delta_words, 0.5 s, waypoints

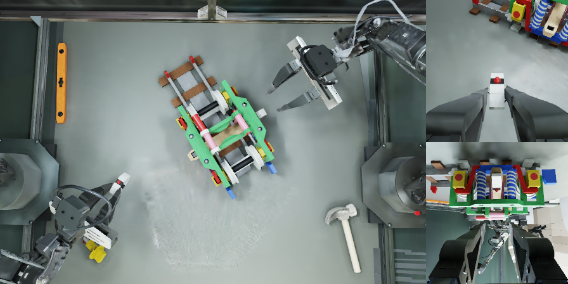R 137 685 175, -74 50 -45, 51 -1 -86, 34. L -216 766 -13, 47 55 69, 86 -9 -51, 15. Camera 845, 1 99 13, 100 -1 0

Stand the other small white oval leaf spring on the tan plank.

R right 0 open 2 L right 120 up 15 away 49 tipaway 16 cw 26 tipright 10 close 15
